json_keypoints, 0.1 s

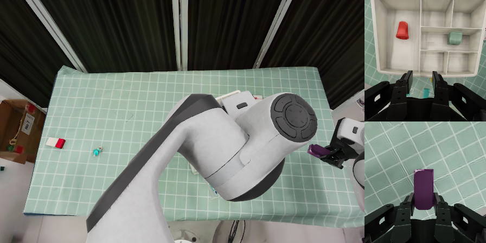R 429 -490 90, 6 12 -99, 89 -46 0, 29. L 392 -116 279, 19 9 -98, 42 -91 0, 33. Camera 202 -8 875, 39 3 -92, 5 -100 -2
{"right": {"points": [421.1, -505.1, 208.3, 407.0, -479.1, 89.5, 450.7, -501.7, 89.5]}, "left": {"points": [369.3, -127.0, 396.1, 402.8, -140.4, 278.7, 380.7, -92.4, 278.8]}}

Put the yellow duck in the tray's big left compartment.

{"right": {"points": [421.1, -505.1, 208.3, 419.9, -485.6, 89.5, 437.7, -494.8, 89.5]}, "left": {"points": [340.9, -157.5, 376.2, 383.9, -167.0, 261.5, 361.9, -118.8, 261.5]}}
